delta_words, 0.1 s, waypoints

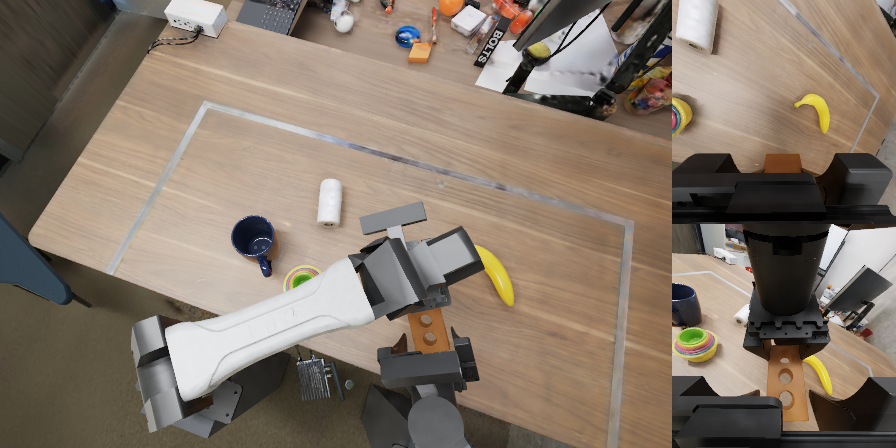R 150 617 14, 5 45 89, 93 -34 12, 74. L 140 609 72, 30 93 21, 93 -33 14, 44. Camera 770, 0 95 32, 100 0 0

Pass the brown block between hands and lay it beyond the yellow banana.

R up 1 tipaway 0 close 37 L down 1 tipnear 1 close 5
